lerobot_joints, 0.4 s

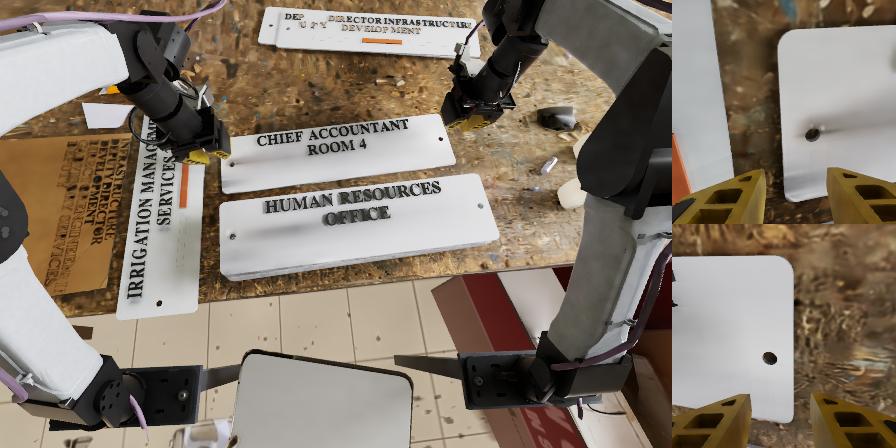R joints 2 135 118 -74 -12 -4, 451 -258 49, -3 20 -98, 11 -97 -20, 31. L joints -10 120 92 -59 11 -18, 396 206 45, 1 -20 -98, 12 -97 20, 32. Camera 54 4 554, 36 -3 -93, -4 -100 2
{"right_j1.pos": 2.5, "right_j2.pos": 135.2, "right_j3.pos": 117.9, "right_j4.pos": -74.2, "right_j5.pos": -11.7, "right_j6.pos": -4.0, "right_grip.pos": 32, "left_j1.pos": -10.3, "left_j2.pos": 120.1, "left_j3.pos": 92.4, "left_j4.pos": -59.4, "left_j5.pos": 11.2, "left_j6.pos": -17.8, "left_grip.pos": 33}

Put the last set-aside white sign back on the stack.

{"right_j1.pos": 2.9, "right_j2.pos": 137.0, "right_j3.pos": 115.6, "right_j4.pos": -70.0, "right_j5.pos": -11.0, "right_j6.pos": -3.8, "right_grip.pos": 34, "left_j1.pos": -10.7, "left_j2.pos": 121.8, "left_j3.pos": 90.5, "left_j4.pos": -55.6, "left_j5.pos": 10.2, "left_j6.pos": -18.0, "left_grip.pos": 34}
